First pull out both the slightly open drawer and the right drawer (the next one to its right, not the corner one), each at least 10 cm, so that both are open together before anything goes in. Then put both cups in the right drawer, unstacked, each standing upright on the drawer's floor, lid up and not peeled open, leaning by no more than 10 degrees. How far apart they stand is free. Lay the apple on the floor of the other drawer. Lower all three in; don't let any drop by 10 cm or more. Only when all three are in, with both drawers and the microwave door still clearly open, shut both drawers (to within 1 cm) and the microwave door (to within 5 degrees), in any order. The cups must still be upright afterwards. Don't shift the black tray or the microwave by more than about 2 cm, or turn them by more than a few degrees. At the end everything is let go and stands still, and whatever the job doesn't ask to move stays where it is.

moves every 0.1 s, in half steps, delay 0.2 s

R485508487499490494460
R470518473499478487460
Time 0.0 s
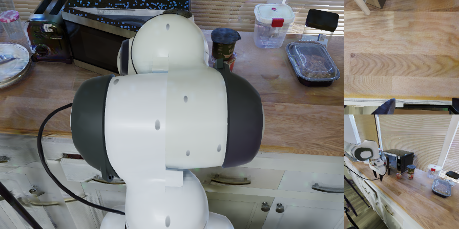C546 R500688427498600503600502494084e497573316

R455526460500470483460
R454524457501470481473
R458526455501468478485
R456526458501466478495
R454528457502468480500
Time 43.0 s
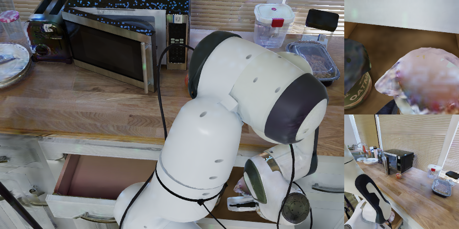C546 R563747390495584554600500509076e529585347

R504500501
R502500501501502498514
R500500500501502498510
R503498482484500498507
R501494464467500498500
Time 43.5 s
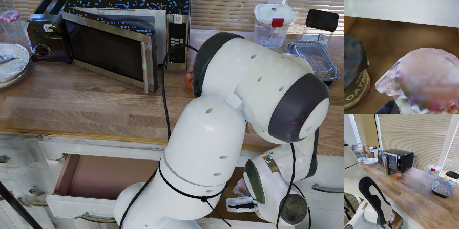C546 R563749390496584554600500508080e530586348

R503460455465500497500
R500434453475500497500
R505404452487502501500
R509388467493502503500
R507418490
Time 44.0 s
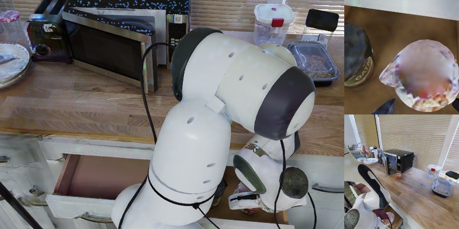C546 R564741381498594535600499508084e522581343

R499454494e457484447
R498490496
hold
hold
hold
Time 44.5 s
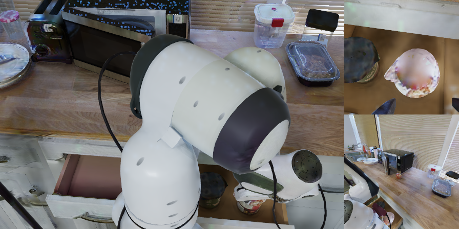C546 R565727378497595533600500508084e508574326

R496480512492490504500
R491460526484482508500
R487436535478474514500
R485428534477472515500
R485428538477472515500
R484432550477470515500
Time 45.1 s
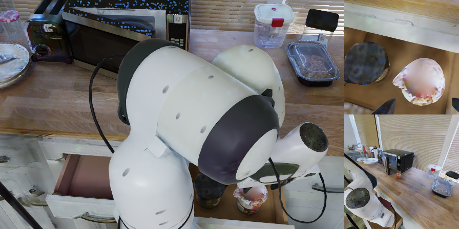C546 R563718384487597521597508522084e504573323

R476438564481472509500
R477444572488474503500
R474462570497480498500
R477472562500486497500
R482478556504490495500
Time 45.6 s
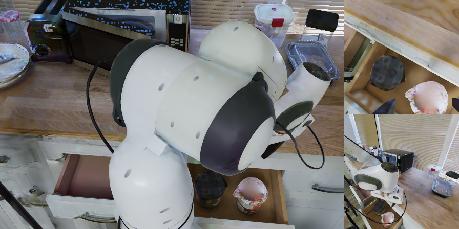C546 R557702400477597502588520544084e503573325

R480482562505490494500
R478482565506490492500
R478486565506490492500
R482486563507492493500
R480484565509492491500
